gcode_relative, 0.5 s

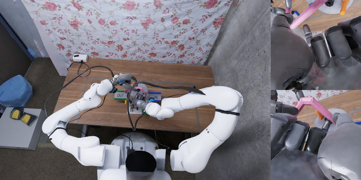R 443 -33 319, 98 -11 -14, -2 -86 52, 8, tips -52 -154 225, -52 -170 226, -21 -142 134, -1 -145 130, 17 -145 120. L 461 26 364, -18 -49 -86, 98 -9 -15, 26, tips -76 149 215, -76 186 216, -35 150 115, -15 151 116, 7 157 113. Camera -93 26 1264, 51 0 -86, 5 -100 2

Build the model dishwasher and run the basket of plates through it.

T1 G91 G1 X-0.2 Y0.4 Z0.1 A0.0 B0.0 C0.0 S0.0
T2 G91 G1 X-0.8 Y-1.9 Z-2.9 A0.1 B0.0 C-0.4 S0.0
T2 M100 (thumb) 4.6 7.7 -2.6
T2 M100 (index) 3.4 -8.6 -2.1
